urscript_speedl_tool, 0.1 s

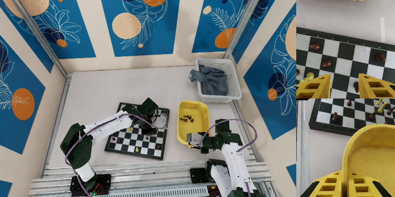R 197 850 290, -71 67 22, 10 -22 97, 5. L 18 837 365, 43 90 8, 1 8 -100, 30. Camera 954, -2 83 55, 100 2 0

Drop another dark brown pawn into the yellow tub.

speedl(in_tool([0.000, 0.000, 0.000, 0.00, 0.00, 0.00]), a=5) # right
rq_move(255) # right
speedl(in_tool([-0.066, 0.032, 0.030, -0.01, -0.04, 0.00]), a=5) # left
rq_move(172) # left
